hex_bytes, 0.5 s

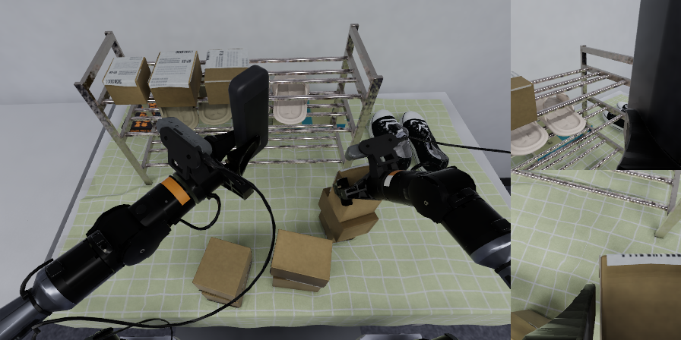R 210 512 325, -17 81 56, 96 0 29, 94. L -25 333 298, 68 1 73, 73 -1 -68, 24. Camera 749, -3 82 58, 100 3 0

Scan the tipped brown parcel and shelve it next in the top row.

7FD8098227FF5BD801658800800800800800800FFF
